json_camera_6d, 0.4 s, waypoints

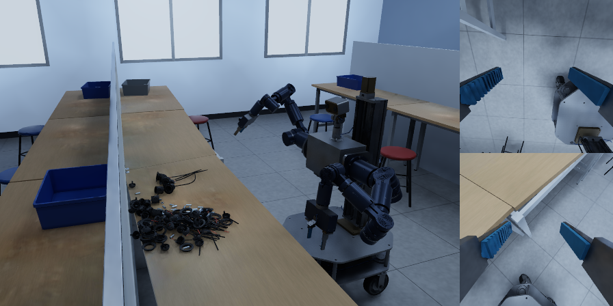R 56 -137 2480, -52 65 55, 49 -30 82, 69. L 370 379 1618, -9 95 28, -39 -30 87, 92. Base. Head 0 12. Camera 871, 0 -94 -34
{"right": {"position": [0.056, -0.137, 2.480], "rotation": [-0.697, -0.698, 0.165, 0.494, -0.300, 0.816], "gripper": 0.069}, "left": {"position": [0.370, 0.379, 1.618], "rotation": [-0.915, 0.031, -0.402, -0.393, -0.296, 0.871], "gripper": 0.092}, "base": [0.000, 0.000, 0.000], "head": [0.000, 0.202]}

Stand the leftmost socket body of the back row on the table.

{"right": {"position": [0.057, -0.137, 2.481], "rotation": [-0.697, -0.698, 0.165, 0.494, -0.301, 0.816], "gripper": 0.068}, "left": {"position": [0.369, 0.379, 1.618], "rotation": [-0.913, 0.021, -0.407, -0.394, -0.295, 0.870], "gripper": 0.092}, "base": [0.020, 0.005, 0.037], "head": [0.000, 0.202]}
